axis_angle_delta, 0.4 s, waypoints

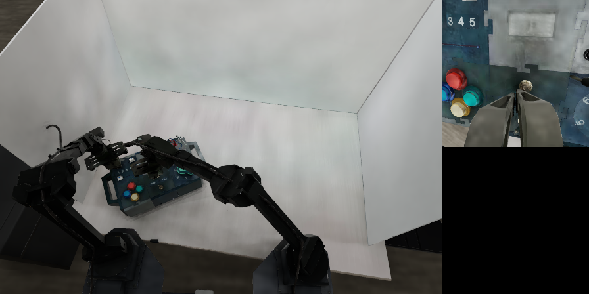R 285 227 111, -5 20 -98, 48 -85 -20, 0. L 330 374 104, 9 -14 -99, -45 88 -16, 0. Camera -98 -33 995, 51 1 -86, 3 -100 1

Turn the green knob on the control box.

right position: 1.0 -4.9 4.6; rotation: -0.40 -0.34 0.85 13.2; gripper: 5.9
left position: -0.3 -0.1 -0.6; rotation: -0.19 0.98 -0.01 1.1
